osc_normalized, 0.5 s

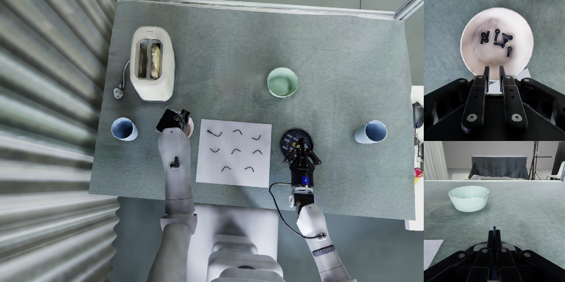R 467 -178 60, 99 -2 -17, -2 -100 0, 4. L 476 249 81, 9 -8 -99, 90 -42 12, 17. Camera 298 130 1049, 15 1 -99, 6 -100 0

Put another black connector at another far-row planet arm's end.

[0.000, 0.000, 0.000, 0.000, 0.000, 0.000, 1.00, 0.000, 0.055, -0.046, 0.026, 0.064, 0.006, 0.59]
